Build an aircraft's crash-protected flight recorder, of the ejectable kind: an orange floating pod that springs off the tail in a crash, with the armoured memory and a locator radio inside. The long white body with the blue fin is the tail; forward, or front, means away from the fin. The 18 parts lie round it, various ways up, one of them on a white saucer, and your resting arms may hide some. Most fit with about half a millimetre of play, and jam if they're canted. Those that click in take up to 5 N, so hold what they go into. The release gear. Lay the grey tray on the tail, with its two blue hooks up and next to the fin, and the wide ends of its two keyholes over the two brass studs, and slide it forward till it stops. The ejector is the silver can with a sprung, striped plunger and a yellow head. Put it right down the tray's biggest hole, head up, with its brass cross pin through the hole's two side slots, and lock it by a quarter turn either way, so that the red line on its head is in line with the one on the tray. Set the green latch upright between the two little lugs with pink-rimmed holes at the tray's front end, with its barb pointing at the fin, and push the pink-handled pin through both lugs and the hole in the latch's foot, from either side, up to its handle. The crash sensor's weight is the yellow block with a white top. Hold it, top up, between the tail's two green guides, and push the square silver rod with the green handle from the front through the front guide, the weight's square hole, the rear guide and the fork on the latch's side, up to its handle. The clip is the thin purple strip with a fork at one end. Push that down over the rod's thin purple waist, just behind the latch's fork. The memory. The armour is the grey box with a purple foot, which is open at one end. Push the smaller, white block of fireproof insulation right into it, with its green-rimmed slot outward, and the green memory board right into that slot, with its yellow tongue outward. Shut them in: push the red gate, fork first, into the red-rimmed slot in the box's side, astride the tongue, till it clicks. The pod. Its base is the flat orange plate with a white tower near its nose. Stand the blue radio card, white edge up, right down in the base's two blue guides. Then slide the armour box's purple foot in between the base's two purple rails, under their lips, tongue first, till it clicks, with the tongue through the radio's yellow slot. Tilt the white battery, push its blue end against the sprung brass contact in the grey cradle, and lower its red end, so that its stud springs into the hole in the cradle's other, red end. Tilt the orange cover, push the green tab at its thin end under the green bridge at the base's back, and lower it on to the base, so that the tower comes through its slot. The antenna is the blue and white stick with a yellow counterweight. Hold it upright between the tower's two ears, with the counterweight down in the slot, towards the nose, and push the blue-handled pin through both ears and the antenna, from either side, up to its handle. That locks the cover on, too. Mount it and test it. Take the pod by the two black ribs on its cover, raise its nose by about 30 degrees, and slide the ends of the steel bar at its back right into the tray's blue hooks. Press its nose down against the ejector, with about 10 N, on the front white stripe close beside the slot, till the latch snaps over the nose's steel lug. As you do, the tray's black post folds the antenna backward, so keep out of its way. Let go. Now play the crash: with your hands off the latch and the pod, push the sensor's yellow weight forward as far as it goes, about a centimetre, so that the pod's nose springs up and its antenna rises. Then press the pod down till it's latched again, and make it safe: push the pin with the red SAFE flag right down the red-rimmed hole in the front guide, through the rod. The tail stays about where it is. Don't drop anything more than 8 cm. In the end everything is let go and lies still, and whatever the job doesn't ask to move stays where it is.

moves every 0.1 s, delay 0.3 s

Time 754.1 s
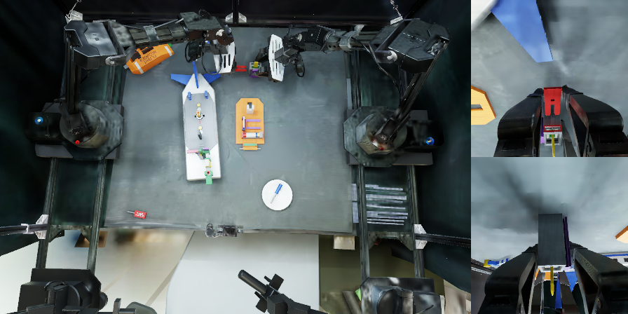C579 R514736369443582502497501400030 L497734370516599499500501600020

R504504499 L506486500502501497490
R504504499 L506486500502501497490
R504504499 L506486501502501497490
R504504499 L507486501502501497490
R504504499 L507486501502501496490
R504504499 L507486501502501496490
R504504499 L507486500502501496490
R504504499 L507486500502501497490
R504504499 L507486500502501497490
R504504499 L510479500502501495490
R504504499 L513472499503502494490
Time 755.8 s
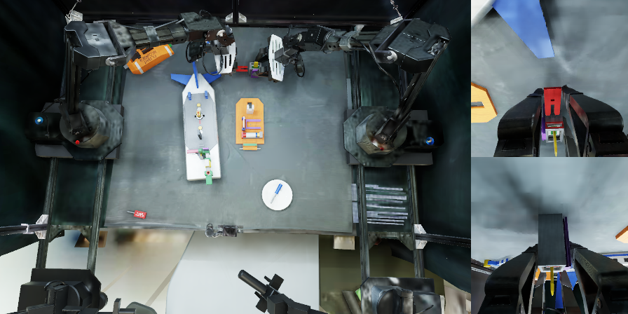C579 R514736369443582502497501400030 L498734370516599499501501600020

R504504499 L508477501503501495490
R504504499 L508478501503501495490
R504504499 L509477501503501495490
R504504499 L509477501503501495490
R504504499 L509478501503501495490
R504504499 L509478501503501495490
R504504499 L509478501503501495490
R504504499 L509478501503501495490
R504504499 L509478501503501495490
R504504499 L509478501503501495490
R504504499 L509478501502501495490
R504504499 L509478501502501495490
R504504499 L509478502503501495490
R504504499 L509478502503501495490
R504504499 L509478502503501494490
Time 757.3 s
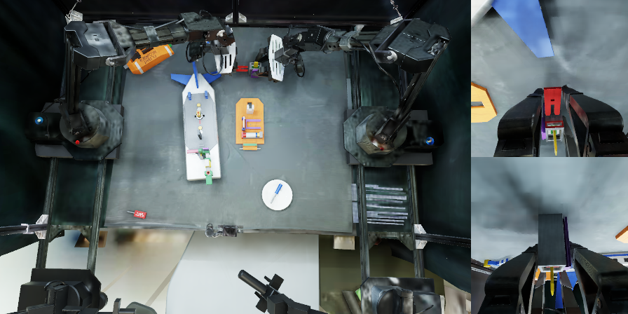C579 R514736369443582502497501400030 L498733370516599500501500600020

R504504499 L509478502503501494490
R504504499 L509478502503501495490
R504504499 L508478501503501495490
R504504499 L508478501502501495490
R504504499 L508478501503501495490
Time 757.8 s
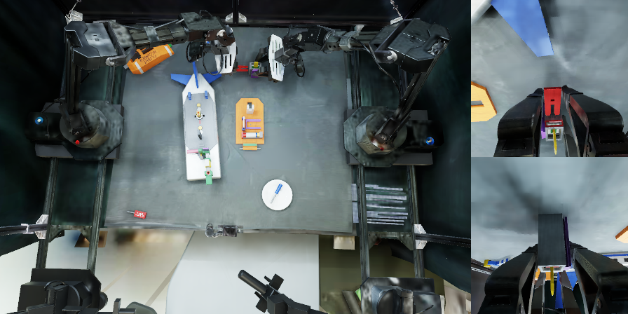C579 R514736369443582502497501400030 L498733370516599500501500600020

R504504499 L508478502503501495490
R504504499 L508478501503501495490
R504504499 L508478501502501495490
R504504499 L508478501503501495490
R504504499 L508478501503501495490
R504504499 L509478501503501495490
R504504499 L508478501502501495490
R504504499 L508478501502501495490
R504504499 L509473503503501494490
R504504499 L510467504504501493490
R504504499 L510468504503501493490
R504504499 L509471504503501494490
R504504499 L509475503503501494490
R504504499 L508477503503501495490
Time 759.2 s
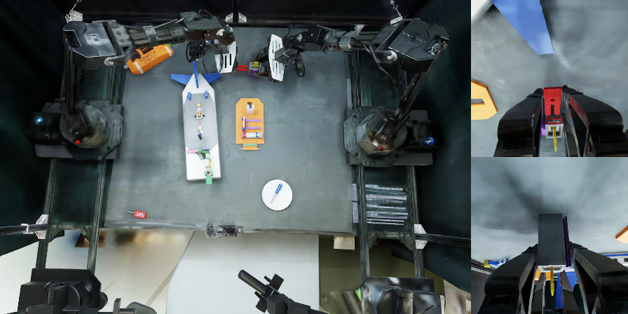C579 R514736369443582502497501400030 L498732370517599500501500600020

R504504499 L508477503503501495490
R504504499 L508477502503501494490
R504504499 L509477503503501494490
R504504499 L508477503503501494490
R504504499 L507478502503501495490
R504504499 L508478501503501495490
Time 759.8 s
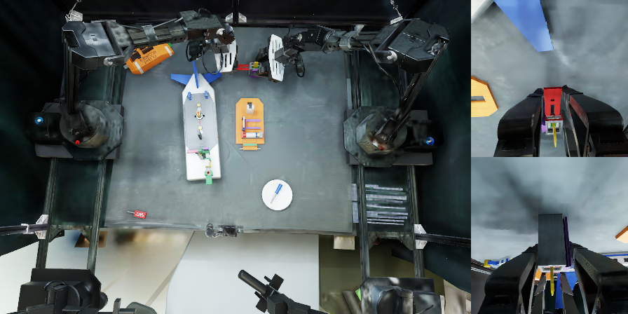C579 R514736369443582502497501400030 L499731370518598500501500600020

R504504499 L507478502503501495490
R504504499 L507479502503501495490
R504504499 L506478502503501495490
R504504499 L507477503503501495490
R504504499 L506478502502501495490
R504504499 L506479502502501496490
R504504499 L506479502503501495490
R504504499 L508478502503501495490
R504504499 L507478502503501495490
R504504499 L506479502503500495490
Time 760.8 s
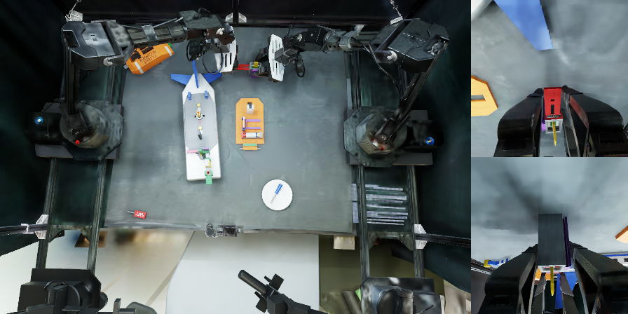C579 R514736369443582502497501400030 L499731370518598500502500600020

R504504499 L507479502503501495490
R503503499 L507478502502501495490
R504504499 L506478502502501496490
R504504499 L506479502502500496490
R504504499 L507478503503501495490
R504504499 L508478503503501495490
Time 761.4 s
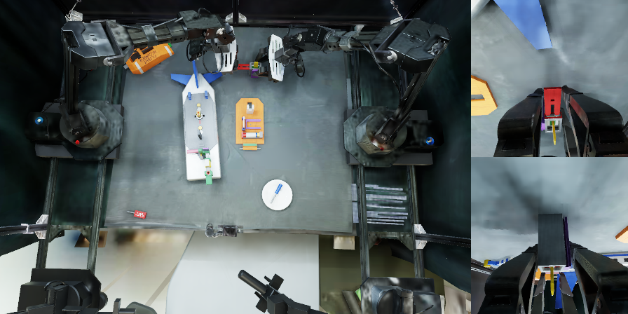C579 R514736369443582502497501400030 L499731370518598500502500600020

R504504499 L508478503503501495490
R504504499 L508478503503501495490
R504504499 L508478503503501495490
R504504499 L508478503503500495490
R504504499 L510478503503500495490
R504504499 L512478503503501494490
R504504499 L513479503503501495490
R504504499 L514479502503501495490
R504504499 L514482501502501495490
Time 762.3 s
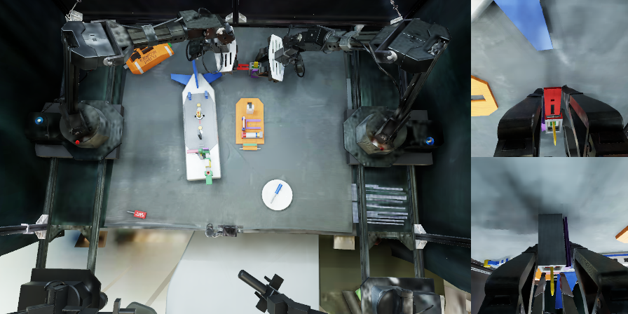C579 R514736369443582502497501400030 L499731370518598500502500600020

R504504499 L515483500502501495490
R503503499 L517483500502500495490
R503504499 L520482499502501495490
R503504498 L523481499502501494490
